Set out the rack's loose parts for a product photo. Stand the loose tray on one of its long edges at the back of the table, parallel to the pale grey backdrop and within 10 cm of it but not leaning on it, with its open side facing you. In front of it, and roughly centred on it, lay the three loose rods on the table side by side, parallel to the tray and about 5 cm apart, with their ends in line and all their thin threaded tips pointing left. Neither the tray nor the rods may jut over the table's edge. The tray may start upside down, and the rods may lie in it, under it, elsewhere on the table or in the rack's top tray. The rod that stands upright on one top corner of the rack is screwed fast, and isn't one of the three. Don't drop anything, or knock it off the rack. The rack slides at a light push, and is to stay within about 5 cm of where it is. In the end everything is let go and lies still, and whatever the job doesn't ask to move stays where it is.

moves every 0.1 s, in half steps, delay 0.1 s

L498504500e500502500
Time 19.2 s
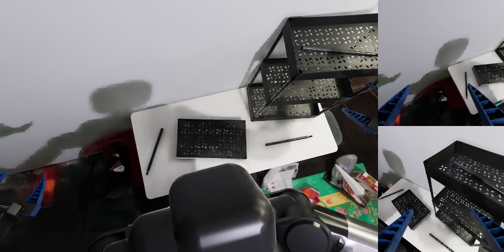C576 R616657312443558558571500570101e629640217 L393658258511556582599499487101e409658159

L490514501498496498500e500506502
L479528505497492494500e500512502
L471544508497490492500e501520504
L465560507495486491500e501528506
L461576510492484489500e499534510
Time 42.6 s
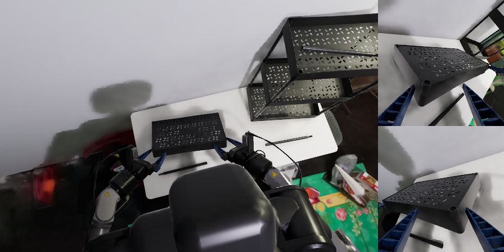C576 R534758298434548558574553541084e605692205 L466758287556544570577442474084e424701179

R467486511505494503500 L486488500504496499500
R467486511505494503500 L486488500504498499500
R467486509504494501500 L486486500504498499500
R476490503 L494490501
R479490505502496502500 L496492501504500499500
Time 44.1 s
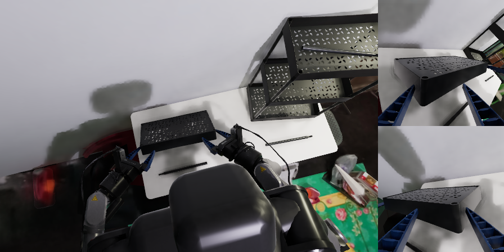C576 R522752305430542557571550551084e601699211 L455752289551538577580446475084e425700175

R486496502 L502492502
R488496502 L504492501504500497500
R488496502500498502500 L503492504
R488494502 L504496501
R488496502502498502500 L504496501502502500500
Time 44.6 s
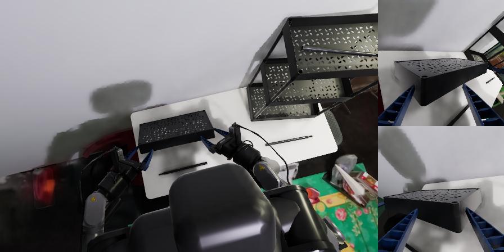C576 R520752306429541557570549552084e601700212 L454751290549537579580446475084e426700175

R488496502 L503494504
R488496502 L503492504
R488496502502498502500 L503492504504502499500
R488494502 L503492504
R488496502 L505494503
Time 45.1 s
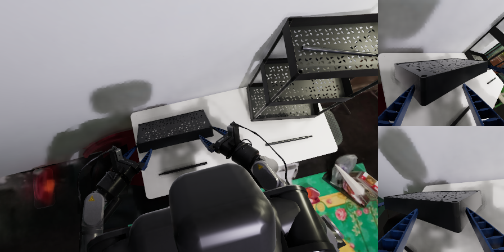C576 R518751308428539557569548554084e600701213 L452751291549536580581447474084e426701175

R490498499 L506494501
R494498499 L508494501
R495498497 L508496501
R495498497 L510496501
R495498497 L510496501
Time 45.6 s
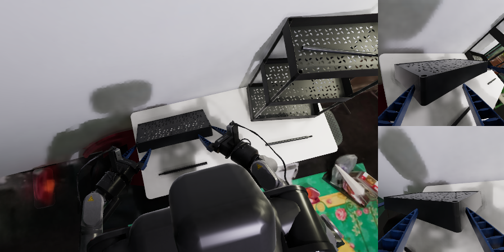C576 R518750308428539557569548554084e599701214 L451751291549536580581447474084e425700176

R495498497 L510496501
R495498497 L510496501
R495500497 L510496501
R495500497 L510496501
R495500497 L510496501
R495498497 L510496501
R495498497 L510496501
R495500497 L510496501
R493494507494498501500 L508490511493502497500
R490488516486498500500 L505484520487502496500
R490478526486500498500 L506478525487504496500
R490478528488500498500 L508480525487504496500
R490480528488500498500 L508482525488504498500
R490480528488500498500 L506484525485504496500
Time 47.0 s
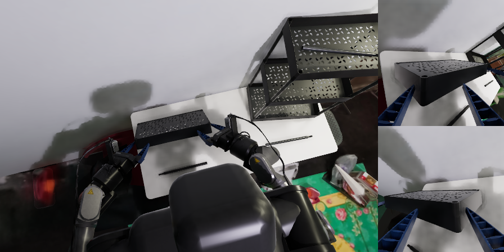C576 R516749312429548551570553548084e596705218 L450748296549543576579441482084e416697181

R488480530486500498500 L506484525485504496500
R488480528488500498500 L506484525487504496500
R488480530488500498500 L506486525487504496500
R486482528486500498500 L504488528485504496500
R486482530486498498500 L504488528485504496500
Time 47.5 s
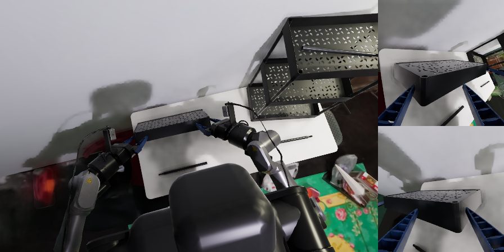C576 R515746318431558544573556539084e593708229 L449745302551551569577437490084e408694191

R486484528488498500500 L504488526485502496500
R486484528488500500500 L504490526485502496500
R486486528486500498500 L502490526485504496500
R486486530486498498500 L502492528485502496500
R486484530486498500500 L502492528485502496500
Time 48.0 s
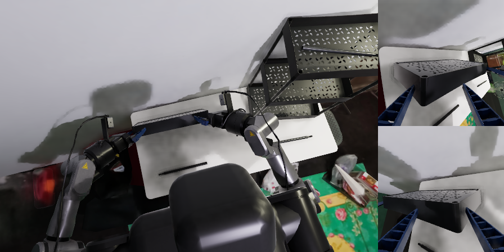C576 R514745325434566535575558531084e591709244 L447743309553559561575433499084e403692203

R486486530486500500500 L502492528485502496500
R486488530486500500500 L502494526485502494500
R486490528488500500500 L503494524485502494500
R487490524488500500500e504476556 L503494524487502496500
R488492518490498499500e511474547 L505496520490502497500
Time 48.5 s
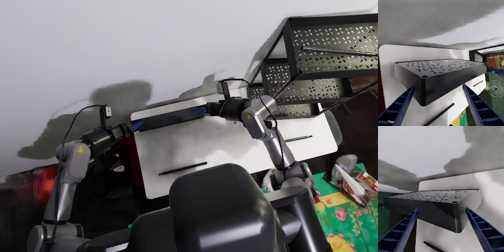C576 R512743331435571527576560523084e588707258 L446742315556565552572432508084e402690214

R490494518 L505498518498500498500
R490498518 L507498517
R490498516 L504500516
R488498514 L504502514504502499500
R488498512e508488515 L504502512
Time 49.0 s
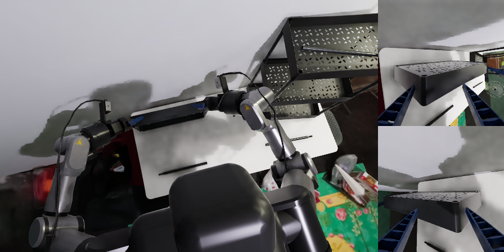C576 R511744336436573524577560522084e588703265 L445742319556565551572431509084e402690220

R490498512e510486515 L505502509
R491498505 L507500507502502500500
R491498507503500504500 L507502507504502499500
R491496507505500503500 L505502507506502499500
R491498507505500503500 L505502507504500499500
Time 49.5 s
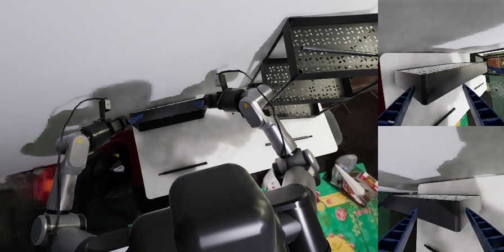C576 R510744338436573524577560523084e589701267 L444743322555564553573432506084e403691221

R491498507507500503500 L505500507504500499500
R491498507507500505500 L505500507506500499500
R491498507505500505500 L505502507506500501500
R489498508505500505500 L505502507
R489498508505500503500 L505502507504502499500
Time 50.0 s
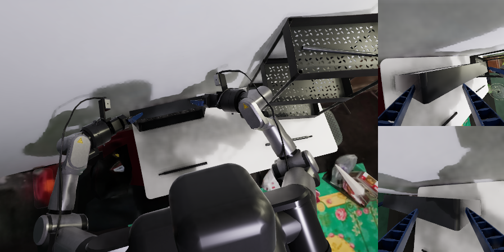C576 R510744340435571528576560526084e589702266 L444743324554562556573432504084e404692221

R491498507505500503500 L505502507506502499500
R491498507505500503500 L505500509506500499500
R491500505505500503500 L507500505
R492500501 L508502501
R493500497 L508502499
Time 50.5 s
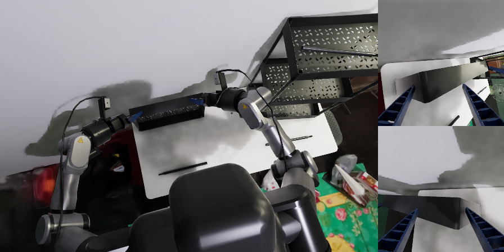C576 R509744343434569531575559528084e588703266 L443743326554560559574433501083e405693221

R493500497 L508502499
R493500497 L508502499
R493500495 L508502499
R493500495 L508502499
R493500497 L508500499
R493500497 L508500499
R493500497 L508500499
R493500497 L508500499
R493500497 L508500499
R493500497 L508500499
R493500495 L508500499
R495500491 L509500493
R496500486 L510500488
R503498490498500502518 L502500488500502500518
R507498495498500502518 L495500491500502500518
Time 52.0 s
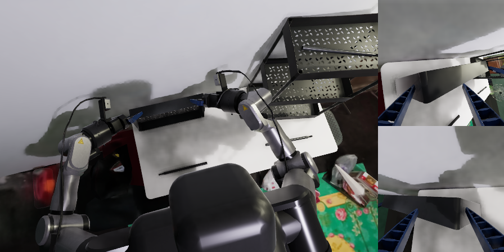C576 R509744342434568531575559529087e589703265 L444743325554560559574433501087e405693220

R512490502500500502511 L489490494500500500511
R517478508 L482478499
R515470508 L484470500
R511476506 L486476502
R508476503500502500490 L492476497502500502489
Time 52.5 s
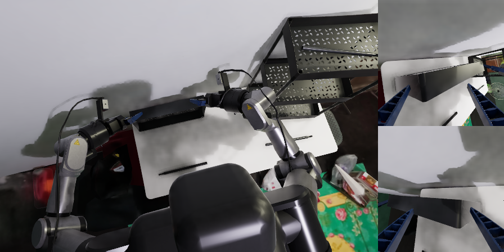C576 R511740341433568530574560529100e591702265 L443740323555560558573432501100e403691219

R509474495500502500490 L497472490502500502489
R509470493502502500493 L496472486500498500493
R509474491 L494474487
R511474492 L494474487
R511474492 L496472486
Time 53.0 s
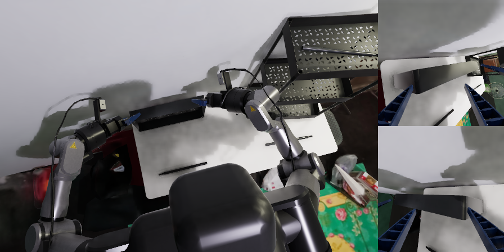C576 R512734338433568530574560528091e593701265 L443733320555560558573432501090e401688216

R511474492 L496474486
R509478493 L497478490
R509478491500502500460e524484500 L498480488500500502460
R506478487500502500460e526482500 L500478484500500502460
R508480485502500500460 L499476482502500502460
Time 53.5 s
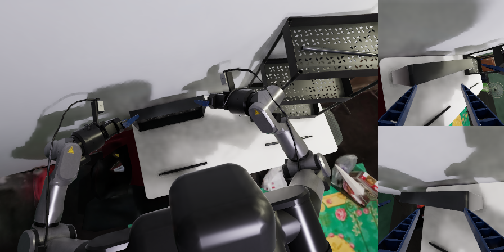C576 R513728335433568531575561528068e597699264 L444727317555560558573432500068e398686213

R506480483500500500477 L499478482502500502478
R508478483500500500489 L499478482500498500490
R508476485 L502476484
R508478485e528480498 L502476484
R508478485e530476500 L502478484
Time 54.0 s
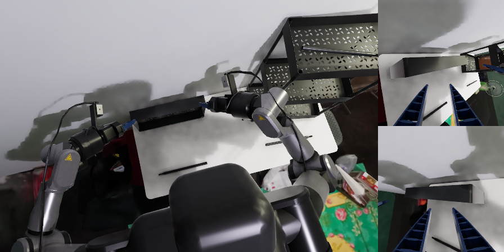C576 R514722329433568530574561528037e601696263 L445721311555560558573432500037e396683208

R507488491 L497486490
R504496499 L496494499
R503500504 L494498501
L496498501
L494498503
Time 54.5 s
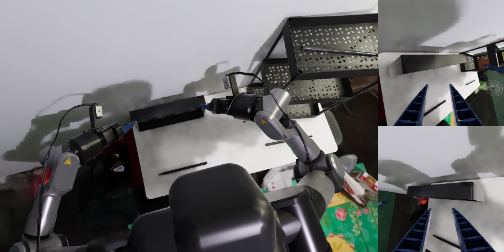C576 R515720328433568530574560529037e604694263 L446720310555560558573432500037e396681206

L494498503
L496498503
hold
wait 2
R503496504504500497500e503496504
R512486514511494492500e510484511
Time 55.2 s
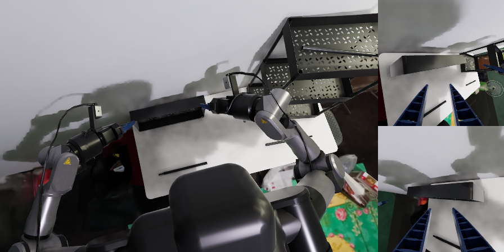C576 R515720328433568531575560529037e604693264 L445720310555560558573432501037e396681206

R524468527524484484500e522464523
R539452543535478475500e531444532
R550432553544474467500e536424537
R559412560549470463500e540406537
R566392565556468455500e541388532
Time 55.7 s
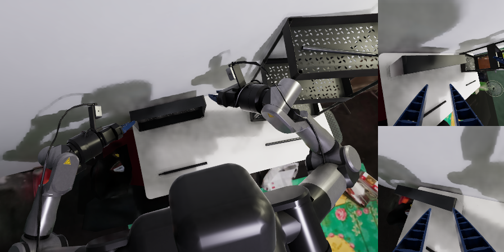C576 R524710337442571539577533555037e611680270 L445720310555560558573432501037e396681206

R571372569560468451500e540376524
R571356560561468447500e534366511
R574342552560470443500e530362496
R573332540558472441500e523362478
R567326527556476441500e517368463
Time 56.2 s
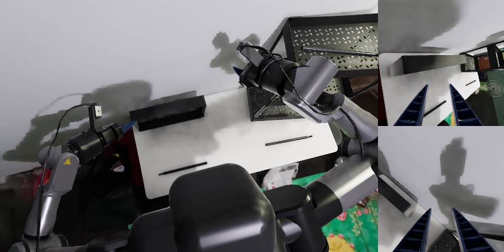C576 R543676352461568562555464575037e619649272 L445720310555560558573432501037e396681206

R563328513552482442500e511378450
R558338498548486444500e505392441
R551352489541488450500e501408435
R542374482534492457500e497424438
R535396479527498464500e494442444
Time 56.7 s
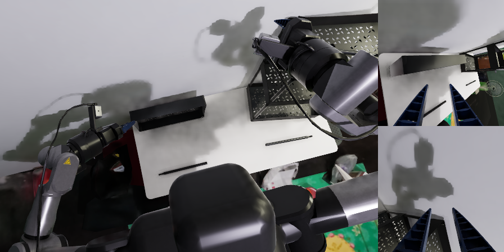C576 R557636353479552583514418555037e621622260 L445720310555560558573432501037e396681206

R527422480520498473500e496464458
R514456486512498484500e499482476
R505484495503500495500e499492490
hold
hold
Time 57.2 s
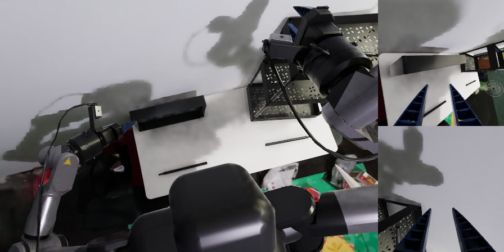C576 R562622350486544589500410544037e620614252 L445720310555560558573432501037e396681206

hold
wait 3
R508506501498502498500e500498498
R529520506490506497500e497492494
R561540513479514495500e493486493
R587558518471520492500e489478492
